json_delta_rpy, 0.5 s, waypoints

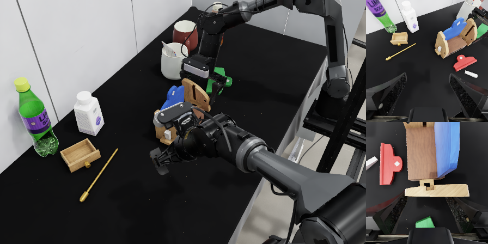R 356 -116 46, 0 43 -90, 100 -6 -3, 86. L 264 177 144, 52 -28 -81, -48 -88 0, 99. Camera -2 635 787, 33 -61 -72, -88 -48 0

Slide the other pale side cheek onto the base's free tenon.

{"right": {"position": {"x": -1.6, "y": 5.5, "z": -4.3}, "rotation": {"roll": 9.6, "pitch": -0.9, "yaw": 1.8}, "grip": 0.45}, "left": {"grip": 1.00}}
